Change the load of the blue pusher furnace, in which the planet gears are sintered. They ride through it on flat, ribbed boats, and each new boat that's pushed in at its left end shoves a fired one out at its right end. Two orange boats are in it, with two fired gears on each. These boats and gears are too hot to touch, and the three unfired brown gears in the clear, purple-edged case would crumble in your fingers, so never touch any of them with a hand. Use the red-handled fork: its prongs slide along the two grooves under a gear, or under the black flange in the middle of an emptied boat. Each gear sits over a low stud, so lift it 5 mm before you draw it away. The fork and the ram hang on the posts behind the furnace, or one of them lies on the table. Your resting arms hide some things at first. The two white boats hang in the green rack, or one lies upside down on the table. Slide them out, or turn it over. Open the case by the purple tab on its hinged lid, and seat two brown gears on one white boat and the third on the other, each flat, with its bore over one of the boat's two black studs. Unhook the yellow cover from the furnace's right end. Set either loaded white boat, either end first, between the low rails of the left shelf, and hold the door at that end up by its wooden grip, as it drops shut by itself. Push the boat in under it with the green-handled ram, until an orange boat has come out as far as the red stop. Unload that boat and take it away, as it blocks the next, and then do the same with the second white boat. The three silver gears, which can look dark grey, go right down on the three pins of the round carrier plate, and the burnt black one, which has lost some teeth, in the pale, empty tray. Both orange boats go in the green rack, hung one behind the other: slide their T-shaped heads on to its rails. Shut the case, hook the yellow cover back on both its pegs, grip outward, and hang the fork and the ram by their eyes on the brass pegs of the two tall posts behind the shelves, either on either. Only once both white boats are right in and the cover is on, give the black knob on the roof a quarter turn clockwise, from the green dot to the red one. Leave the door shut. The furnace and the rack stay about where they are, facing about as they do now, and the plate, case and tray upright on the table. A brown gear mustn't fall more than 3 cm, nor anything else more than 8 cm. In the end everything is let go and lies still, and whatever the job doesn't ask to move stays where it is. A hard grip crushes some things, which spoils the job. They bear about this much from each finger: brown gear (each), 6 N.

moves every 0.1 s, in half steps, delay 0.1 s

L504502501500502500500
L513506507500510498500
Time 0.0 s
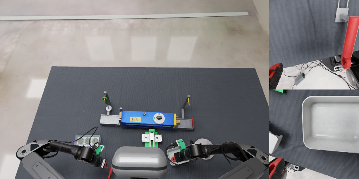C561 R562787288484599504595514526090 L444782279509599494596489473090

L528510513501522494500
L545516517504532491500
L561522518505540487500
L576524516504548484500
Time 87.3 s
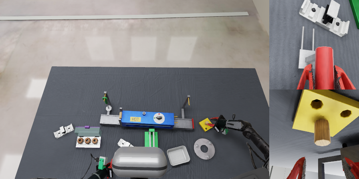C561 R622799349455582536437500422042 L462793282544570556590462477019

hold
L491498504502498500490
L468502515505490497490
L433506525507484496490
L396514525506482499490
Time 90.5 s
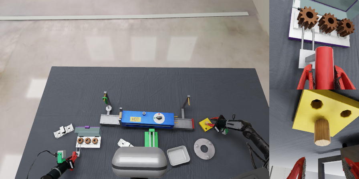C561 R622799349455582536437500422042 L402791293531569565592462497019

L500498502
hold
hold
L503506497
L503512495
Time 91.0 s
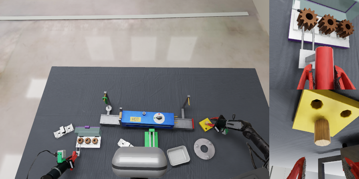C561 R622799349455582536437500422042 L403791293531569566592462497019

L504516491
L502516490
L500516490
L498516491498498501490
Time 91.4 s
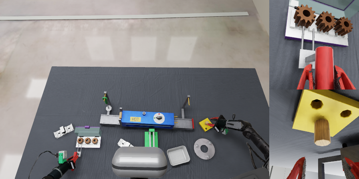C561 R622799349455582536437500422042 L404792292532568566592461496019

L500514492
L500514492
L500512492
L499510494
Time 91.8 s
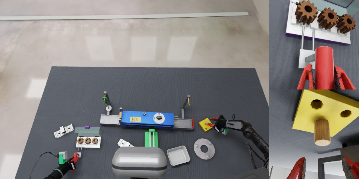C561 R622799349455582536437500422042 L404795291531569565592461497019

L499508498
L496508499
L496510499
L498510500
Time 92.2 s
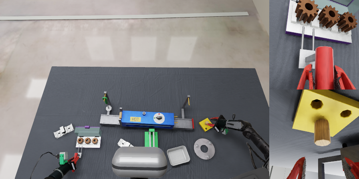C561 R622799349455582536437500422042 L404795291531569565592461497019

L500508500
L498508500
L496508499
L496508499
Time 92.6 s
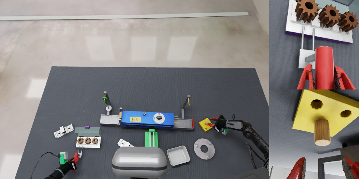C561 R622799349455582536437500422042 L404797292531569565592461497019

L498506501
L498506501
L499504504
L499504504
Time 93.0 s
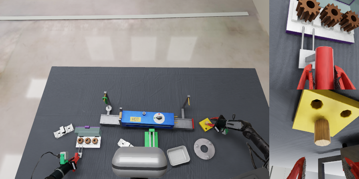C561 R622799349455582536437500422042 L404797292531569565592461497019

L501502506
L499502506
L499502504
hold
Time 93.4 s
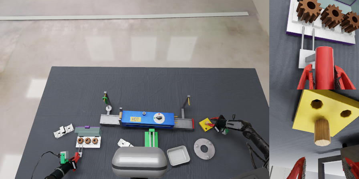C561 R622799349455582536437500422042 L404798293531569565592461498019

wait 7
L498502501
L495504503500500502490
L495506505
L496504507
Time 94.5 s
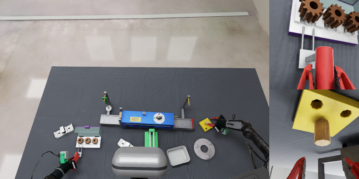C561 R622799349455582536437500422042 L403799293530570565593463498019

L500502510
L501500513
L503498515
L501498515
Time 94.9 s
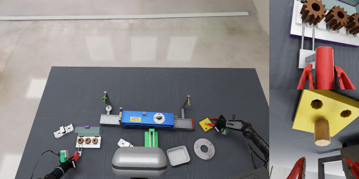C561 R622799349455582536437500422042 L403799295530570565593463498019

L501498515
L501498515
L503496521
L504496528
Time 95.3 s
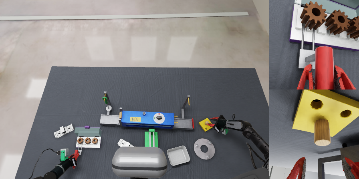C561 R622799349455582536437500422042 L403799297530570565593463498019

L503496530
L504498528
L502498525
L502498525
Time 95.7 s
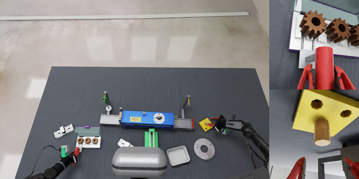C561 R622799349455582536437500422042 L403799302530570565593463498019

L502498517
L502498509
L501498502
hold
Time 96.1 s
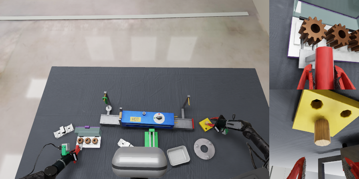C561 R622799349455582536437500422042 L403799304530570565593463498019

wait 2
L502490500
L502482500
L500478500
L500476500
L500472500
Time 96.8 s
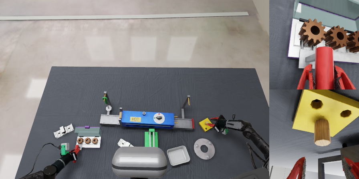C561 R622799349455582536437500422042 L403797304530570565593462498019

L500466500
L498466501
L498466501
L500464502
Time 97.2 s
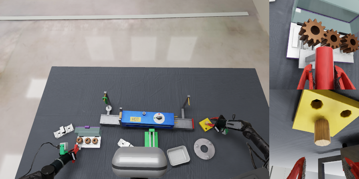C561 R622799349455582536437500422042 L403792304530570565593462498019

L501466502
L500478502
L500488502
L502496500
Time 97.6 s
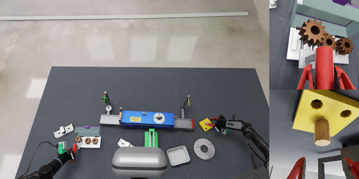C561 R622799349455582536437500422042 L402788304529570565593463499019

L502496499
L502496499
L502496499
hold
hold
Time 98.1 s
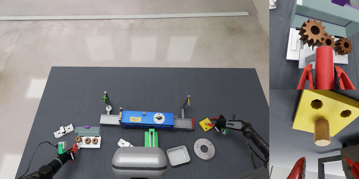C561 R622799349455582536437500422042 L403787304529570565593463498019

hold
L485498503500492500490
L447492506498472501490
L402484508497452503490
L375472506500440502490
L379468501503442503490
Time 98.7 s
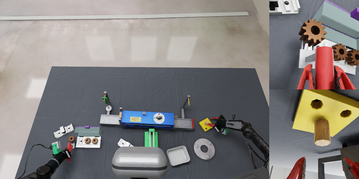C561 R622799349455582536437500422042 L392785305516571569590461520019

L410474498505460505490
L455486498503484505490
L484496498
L492500500
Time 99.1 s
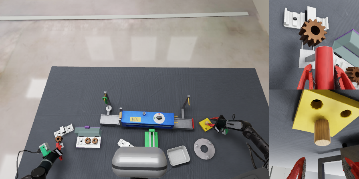C561 R622799349455582536437500422042 L379781305499570572584461538019

L494500501
L494500501
L494502501
L494500501
L496500499
hold
L486530515500496500490
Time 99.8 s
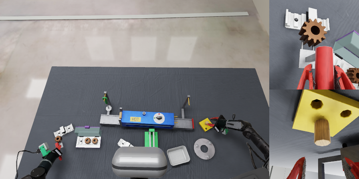C561 R622799349455582536437500422042 L378781305499569572584461539019

L469582544500490500490
L476606550498492500490
L510572529
L523530507497504495490
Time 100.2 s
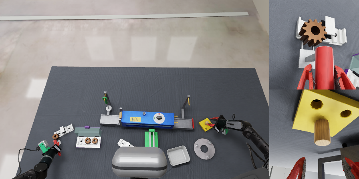C561 R622799349455582536437500422042 L371793312492569572582463544019

L509508498
L503504497
L503504497
L505502497
L504502499
hold
L497504505
L495506511
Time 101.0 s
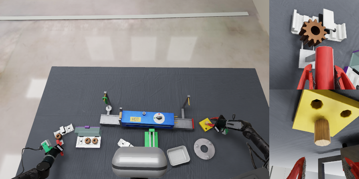C561 R622799349455582536437500422042 L373795312494569572582462543019

L494506515
L495502519
L495500519
L496500518
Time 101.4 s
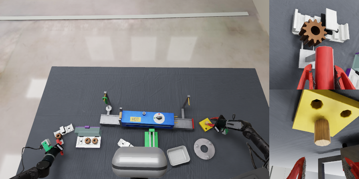C561 R622799349455582536437500422042 L372797314494570571581462544019

L494500515
L494500515
L495500513500500502490
L497500514
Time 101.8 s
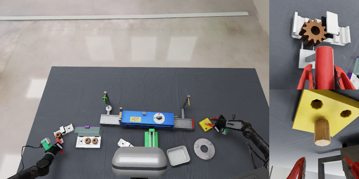C561 R622799349455582536437500422042 L371797316494570571581462544019

L499498512
L497498512
L497496512
L497496512
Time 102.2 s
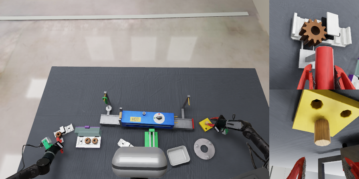C561 R622799349455582536437500422042 L370798317494571571582463544019

L497496512
L496498509
L498498510
L500498508
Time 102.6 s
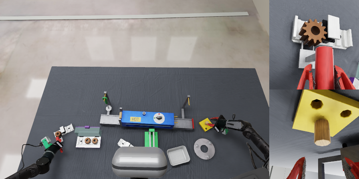C561 R622799349455582536437500422042 L369798318493570571581463545019

L500496510
L498496510
L496496509
L496498509
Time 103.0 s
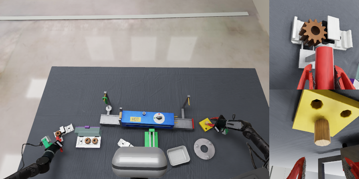C561 R622799349455582536437500422042 L369798319494570571581463544019

L498498510
L500498510
L500496510
L498496508
